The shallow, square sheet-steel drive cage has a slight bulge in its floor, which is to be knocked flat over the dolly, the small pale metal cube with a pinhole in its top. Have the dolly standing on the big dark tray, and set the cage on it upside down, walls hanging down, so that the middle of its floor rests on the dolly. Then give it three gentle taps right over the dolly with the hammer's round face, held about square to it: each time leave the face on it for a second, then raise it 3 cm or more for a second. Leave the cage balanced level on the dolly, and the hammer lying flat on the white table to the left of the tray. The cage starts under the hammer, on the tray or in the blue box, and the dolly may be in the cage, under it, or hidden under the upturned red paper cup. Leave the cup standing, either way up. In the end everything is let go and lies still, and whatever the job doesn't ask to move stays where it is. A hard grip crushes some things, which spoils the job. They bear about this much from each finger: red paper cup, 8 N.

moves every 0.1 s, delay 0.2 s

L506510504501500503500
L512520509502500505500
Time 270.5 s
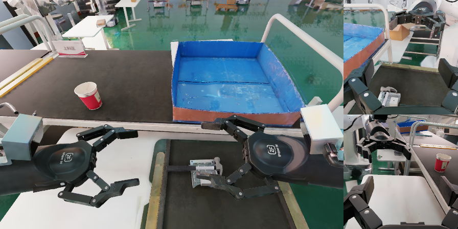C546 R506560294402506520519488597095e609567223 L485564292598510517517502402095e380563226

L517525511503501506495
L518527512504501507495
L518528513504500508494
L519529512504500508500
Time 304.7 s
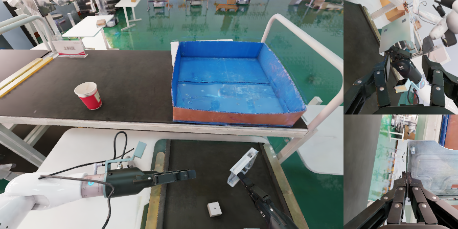C546 R558636311464502593488401498002e583596181 L516613301598510517515408464050e405581239

R497495500502502504499 L527494492488496491500
R500495501 L522495494490497493500
R500497500 L517497497493498495495
L515497498496499496495
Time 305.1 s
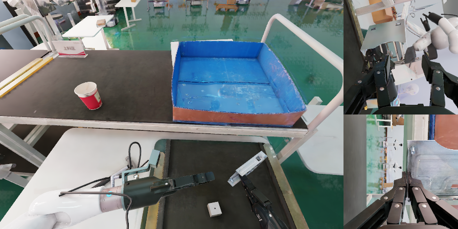C546 R557635310470495595496400494002e575601183 L528611297598500521504402482050e409588234

L512498499496499497500
L510499499497499498500
L508499499498499498500
L508499499498500498500
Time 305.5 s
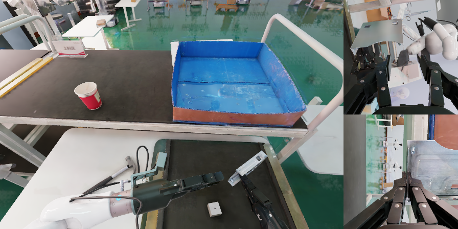C546 R557635310470495595496400494002e575601182 L533610297597497522500401486046e412591232

L507499500497500499500
L507499499498499499500
L506499499499499499500
L504501499
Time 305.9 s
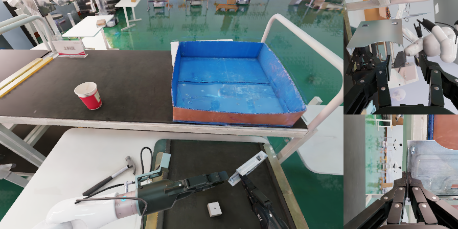C546 R557634310470495595496400494002e575600182 L536609297597495523498401489046e413592232

L501500500
hold
hold
L511501501497500500489
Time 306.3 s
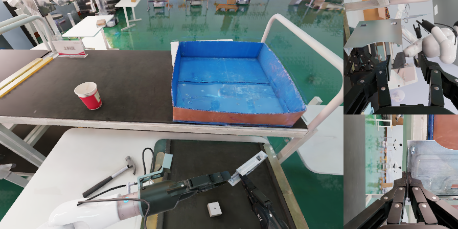C546 R557634310470495595496400494002e575600182 L537609297597495523497401490046e414592231

L520502503496500499489
L521501501497501499492
L517502503
L514501503
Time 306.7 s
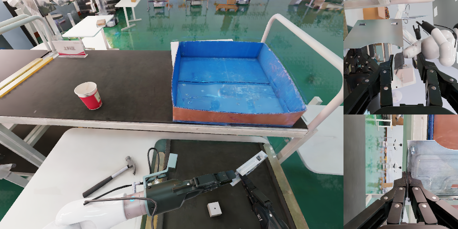C546 R557634310470495595496400494002e575600182 L542609297597495523496400494035e417593232

L512501502
L509501502
L506501502
L506500501
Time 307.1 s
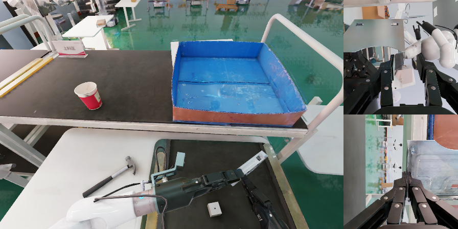C546 R557634310470495595496400494002e575600182 L547609299597495523496400495035e421593234

L507501501
L508500501e501497506
L507501501e501496506
L503501502500500501465
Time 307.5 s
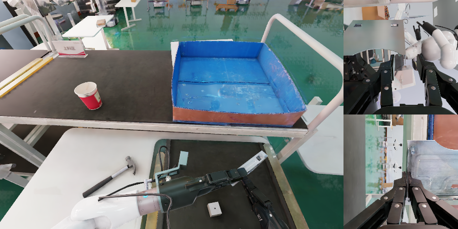C546 R557634310470495595496400494002e575600182 L550609299597495523496400494035e422593235

L501501501500500501465
L500500500500500500477
hold
hold
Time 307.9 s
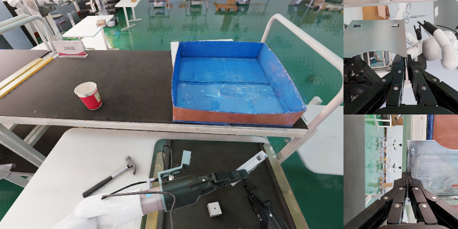C546 R557634310470495595496400493002e575600182 L551609299597495523497400494002e422592237

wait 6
R501501500500500500531
R501501500500500500531
R499499500501499500524
R498498500501499500508
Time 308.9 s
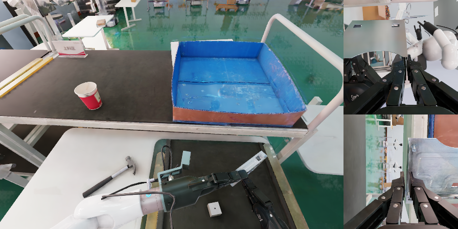C546 R558635310470496595496400494024e575600182 L551610299597495523497400495002e422592236

R498500500
R497500499
R498501499
hold
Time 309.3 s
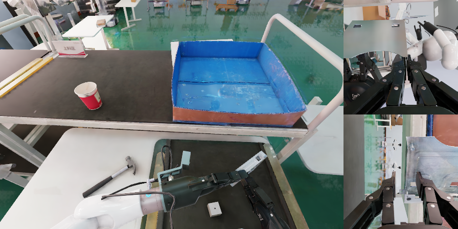C546 R558634310470495595496400493031e576601183 L551610299597496523497400495002e422592236

hold
hold
hold
hold
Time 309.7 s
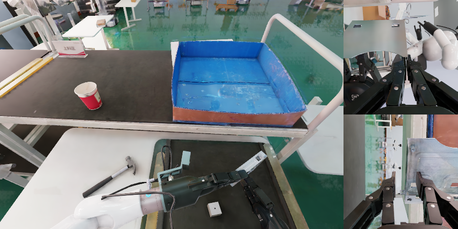C546 R557634310470495595496400493031e576600182 L551610299597495523497400495002e422592236

R506501487
R511501475
R520502469498499499506
R524500470496497498506
R520500479497497498505
R519495495495492496518 L495504497508501503498
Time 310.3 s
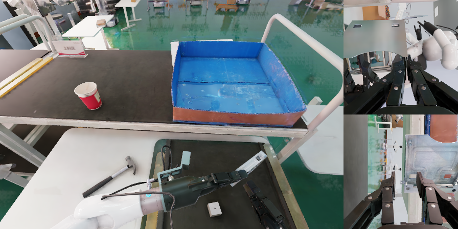C546 R562635300468496595496400495034e579598180 L551610299597495523497400495002e422592236

R520492506491487495517 L491509493515502507499
R526489511490485492528 L488513492517502508499
R525492510490485492519 L489512492518502508499
R518493508495492494512 L489513491517502508499
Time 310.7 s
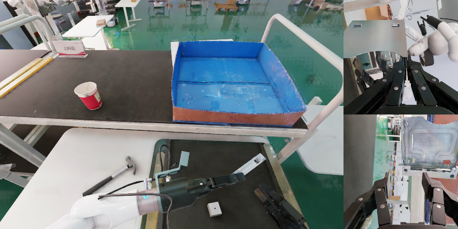C546 R569633299453509588491401506057e594589180 L548612297598499521504403477002e420592236

R509494504500498497500 L489514490517503508499
L490515490517503508499e487494500
L491513490517503508498
L491513490517503508498
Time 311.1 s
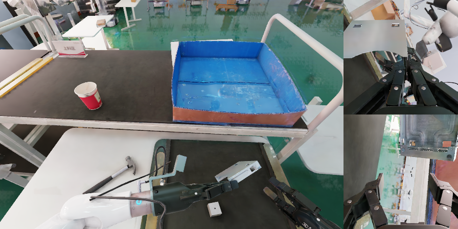C546 R574631301448515584486401509069e603582186 L543617294598505518513413452002e415590235

L491515490518503508499
L491517488517503508499
L491517487517503508499
L490517487517503508499
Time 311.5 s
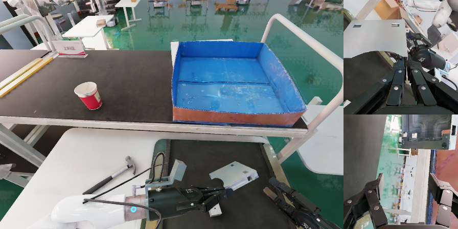C546 R574631301447515584486401509069e603582186 L540622289598511515519430431002e410589234

L490517487517503508499
L489518487517503508498
L488518486517503508499
L486519485517503508499
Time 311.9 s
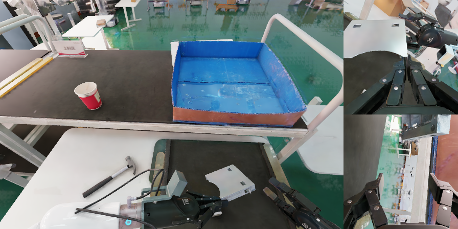C546 R574631301447515584486401509069e603582186 L536628284597519514521453414002e405589229

L486520484517503508499
L486520485516503508499
L487517487514502507499
L490513491511501505499
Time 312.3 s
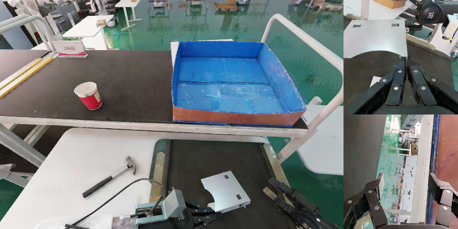C546 R574631301447515584486401509069e603582186 L531635277596526515521479405002e400589224

L493513493507501503499
L495512495505501502499
L496511496504501502499
L498509495503501502499
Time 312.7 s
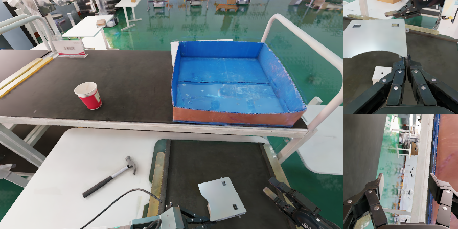C546 R574631301447515584486401509069e603582186 L528639275594529517520492402002e398589219

L498508496503500502498
L498508497503500501499
L497508497503500501499
L498507497502500501498
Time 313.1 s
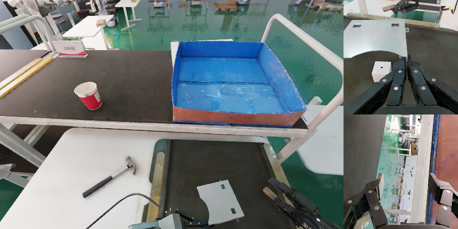C546 R574631301447515584486401509069e603582186 L527642273594530517519498402002e398590217

L500503497
hold
hold
hold
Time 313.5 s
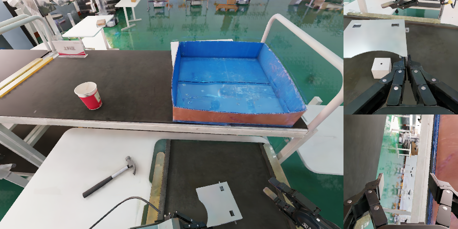C546 R574631301447515584486401509069e603582186 L526644272594530518519500402002e399591215

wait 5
L501515500
L502528500
L503525498
L504517498
L502516500
L502516499500501500499
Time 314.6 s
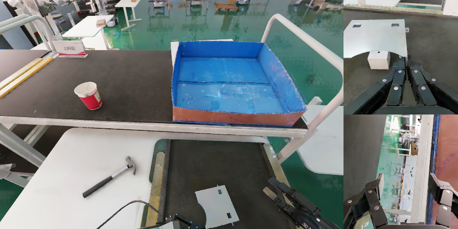C546 R574631301447515584486401509069e603582186 L526653273593531518519501402002e404595215

L502511499
L502508500
L502506501
L502505501
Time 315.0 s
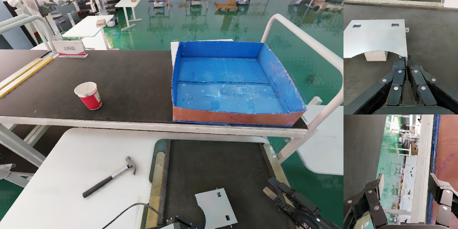C546 R574631301447515584486401509069e603582186 L526660272593531517518501402002e408597216

L502504501
L501505501
L501505501
L501502501
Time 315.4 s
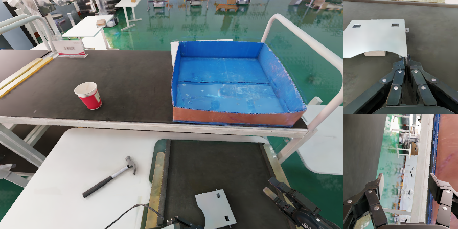C546 R574631301447515584486401509069e603582186 L527663272593531517518501402002e411598216

hold
hold
hold
hold
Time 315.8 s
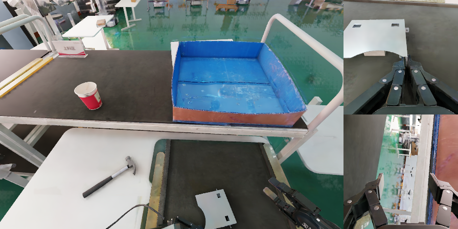C546 R574631301447515584486401509069e603582186 L527663272594530517518500402002e412598217

L500501501500500500525
L500501501500500500525
L500500499500500500519
L501501497500500500505
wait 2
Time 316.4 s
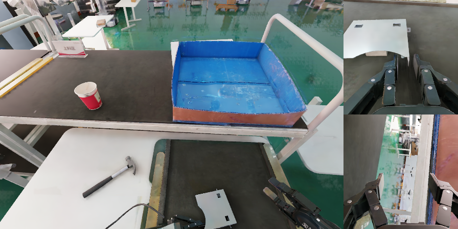C546 R574631301447515584486401509069e603582186 L527663273594530518518501402025e412598217

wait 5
L487497498
L475494495
L465491497
L465488498
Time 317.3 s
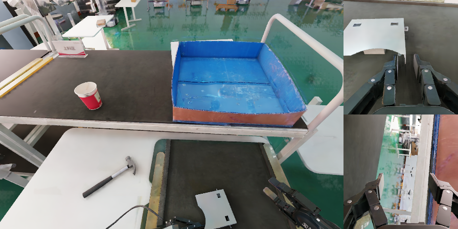C546 R574631301447515584486401509069e603582186 L522662271594531518518501402025e409597215

L475491500500500501500
L476490505499500502500
L472487510498499503500
L469488513499499503500
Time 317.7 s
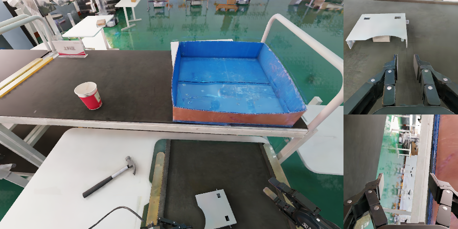C546 R574631301447515584486401509069e603582186 L511659270593532517518499402025e400593214

L472488517499499504507
L473487522497498505507
L473486526498498505505
L484492515499499503500
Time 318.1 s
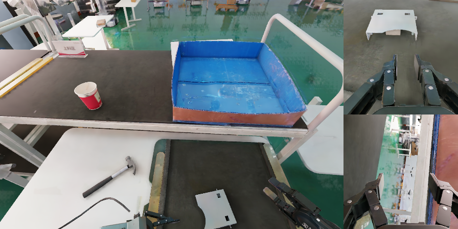C546 R574631301447515584486401509069e603582186 L499654277591538518521497402031e393586216

L484494514499498504506
L479494519497497506506
L472491529498496507500
L483494517499498504500
